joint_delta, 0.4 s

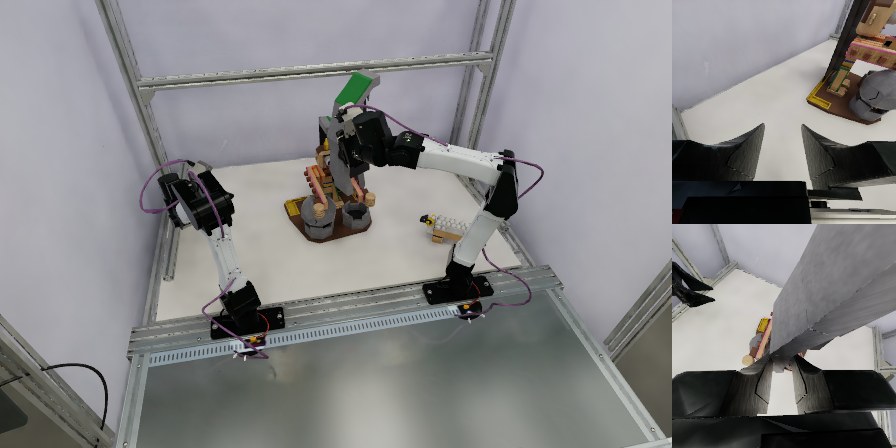R joints 61 79 83 -27 37 5, 276 -15 342, 88 36 -30, 41 -90 14, 23. L joints 28 101 49 38 72 13, 418 352 147, 72 -69 -9, -70 -72 0, 56. Camera -687 178 999, 72 -13 -69, -18 -98 0

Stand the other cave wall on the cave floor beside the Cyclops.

R551554566530467496477 L500500500500500500501
